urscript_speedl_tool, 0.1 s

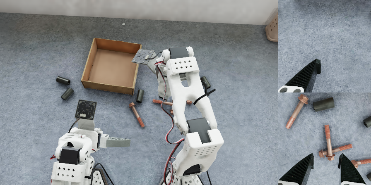R 84 475 218, 1 100 -5, 46 4 89, 26. L -95 527 130, 6 86 50, 99 1 -14, 114. Camera 562, 2 91 41, 100 -2 0

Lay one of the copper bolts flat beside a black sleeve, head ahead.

speedl(in_tool([0.015, 0.028, 0.106, 0.41, -0.24, -0.40]), a=5) # right
rq_move(197) # right
speedl(in_tool([0.000, 0.000, 0.000, 0.00, 0.00, 0.00]), a=5) # left
rq_move(0) # left
